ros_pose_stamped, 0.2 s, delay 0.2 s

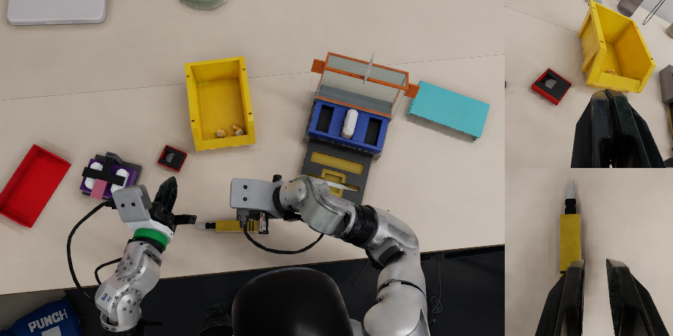R 252 17 56, 11 60 -79, 98 -22 -3, 16. L 311 137 121, 86 -36 -35, -18 -88 45, 0. Camera 92 33 930, 26 -5 -96, -18 -98 0
right_pose: {position: {x: 0.2518, y: 0.0172, z: 0.0557}, orientation: {x: -0.742, y: -0.587, z: -0.244, w: 0.213}}
right_gripper: {position: 0.0159}
left_pose: {position: {x: 0.3106, y: 0.1365, z: 0.1214}, orientation: {x: 0.822, y: 0.046, z: 0.512, w: 0.245}}
left_gripper: {position: 0.0000}

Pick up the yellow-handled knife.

right_pose: {position: {x: 0.2384, y: 0.0322, z: 0.0493}, orientation: {x: -0.724, y: -0.595, z: -0.265, w: 0.225}}
right_gripper: {position: 0.0149}
left_pose: {position: {x: 0.3030, y: 0.1416, z: 0.1298}, orientation: {x: 0.796, y: 0.040, z: 0.539, w: 0.270}}
